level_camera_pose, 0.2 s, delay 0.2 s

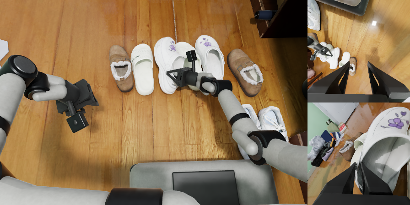R 75 874 503, -81 38 45, 58 63 51, 14. L -195 683 272, 33 94 1, -88 31 -37, 48. Camera 977, 1 92 39, 100 -1 0
R519719376419538545558563551014 L451671318533594501412531463048

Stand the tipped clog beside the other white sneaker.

R520708374419538544558563552000
